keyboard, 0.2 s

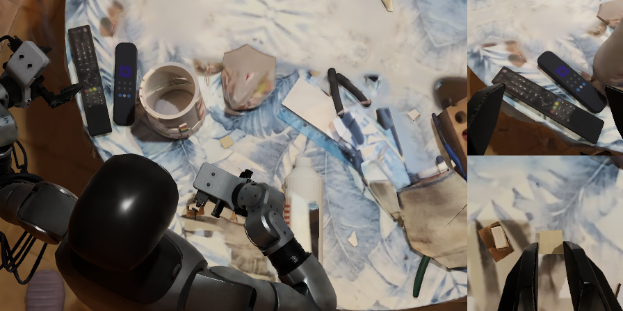R -42 1271 172, -56 79 25, 43 2 90, 19. L -297 1128 361, 60 60 53, 67 -1 -74, 82. Camera 1291, 0 98 18, 100 0 0

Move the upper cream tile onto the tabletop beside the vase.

R> f2 x12
